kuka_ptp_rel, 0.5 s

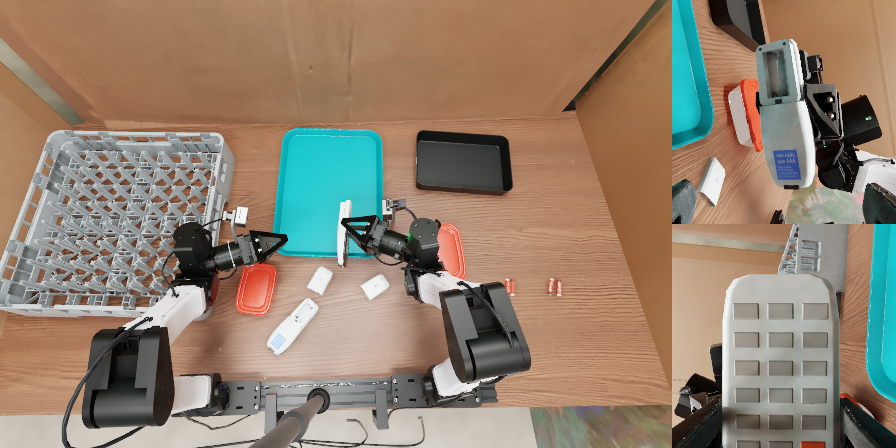R joints 9 100 32 55 -55 75, 359 -64 161, 45 89 -10, 5 -14 -99, 46. L joints 0 90 32 36 71 -54, 322 88 180, 29 -95 -12, -22 -19 96, 77. Camera 54 -33 945, 37 0 -93, -4 -100 -1

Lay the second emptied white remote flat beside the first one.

R: PTP_REL {A1 5.12, A2 7.69, A3 5.72, A4 7.99, A5 0.49, A6 8.71}
R: GRIP(2.3)
L: PTP_REL {A1 0.52, A2 5.72, A3 -4.07, A4 26.79, A5 -0.83, A6 -21.83}
L: GRIP(77.6)
